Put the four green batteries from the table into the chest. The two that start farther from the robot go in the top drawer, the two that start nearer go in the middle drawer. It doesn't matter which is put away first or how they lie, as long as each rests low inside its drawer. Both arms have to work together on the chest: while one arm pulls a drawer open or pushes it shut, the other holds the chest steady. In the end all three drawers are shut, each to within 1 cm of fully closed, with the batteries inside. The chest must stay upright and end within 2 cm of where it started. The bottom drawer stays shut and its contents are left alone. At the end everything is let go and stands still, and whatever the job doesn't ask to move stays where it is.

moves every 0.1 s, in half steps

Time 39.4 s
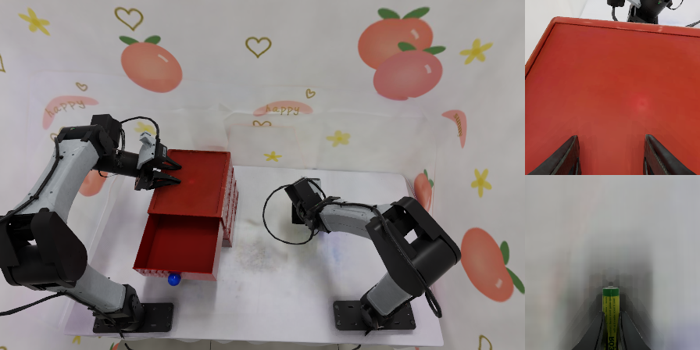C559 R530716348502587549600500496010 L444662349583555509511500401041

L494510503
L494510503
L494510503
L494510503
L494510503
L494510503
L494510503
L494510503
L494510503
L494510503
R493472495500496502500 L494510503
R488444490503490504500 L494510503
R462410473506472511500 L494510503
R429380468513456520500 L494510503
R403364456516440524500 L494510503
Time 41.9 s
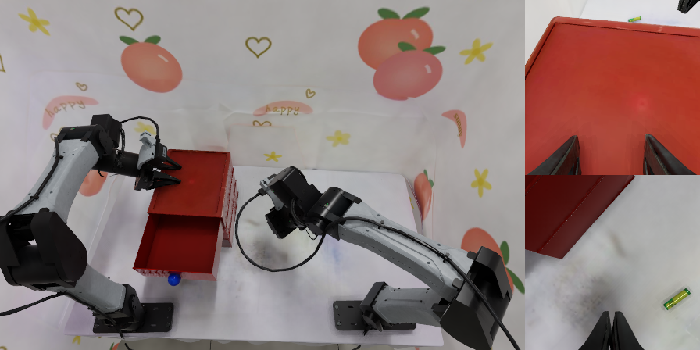C559 R503678325458585531577515563005 L444662349583555509511500401041

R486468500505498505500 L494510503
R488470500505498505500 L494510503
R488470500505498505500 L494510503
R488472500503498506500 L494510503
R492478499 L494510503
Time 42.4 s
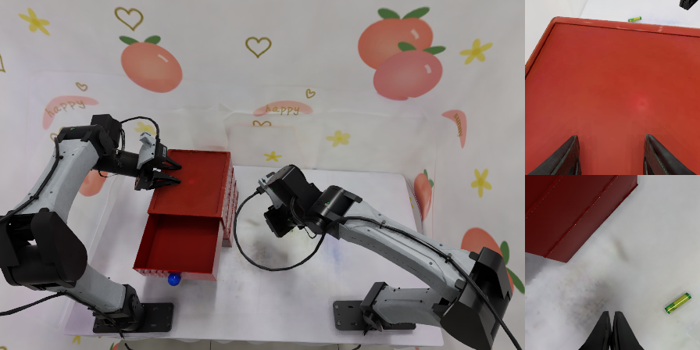C559 R502675325457584532576515563005 L444662349583555509511500401041

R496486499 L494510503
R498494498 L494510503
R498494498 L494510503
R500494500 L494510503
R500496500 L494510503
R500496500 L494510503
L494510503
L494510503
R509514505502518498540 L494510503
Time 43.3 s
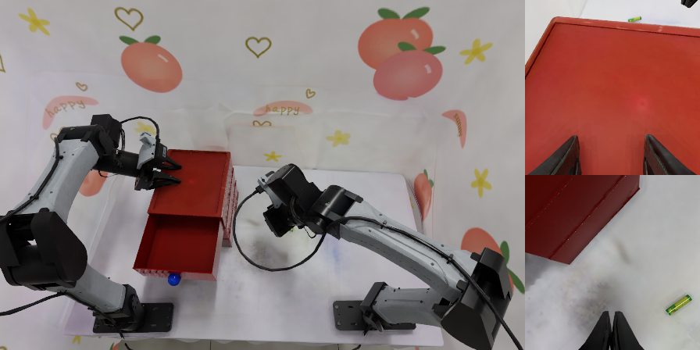C559 R501674325456584532575515564005 L444662349583555509511500401041

R518532510501536496540 L494510503
R535564517501562490520 L494510503
R556598524498584484500 L494510503
R567616531499598480500 L494510503
R572626534499606478500 L494510503
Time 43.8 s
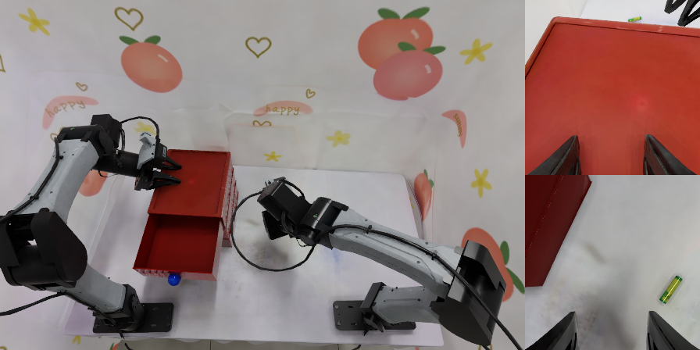C559 R505684327475586545594512531045 L444662349583555509511500401041

R571616530501600480500 L494510503
R569600528506590483500 L494510503
R558576524508572487500 L494510503
R551564517506558487500 L494510503
R540548508506538489500 L494510503
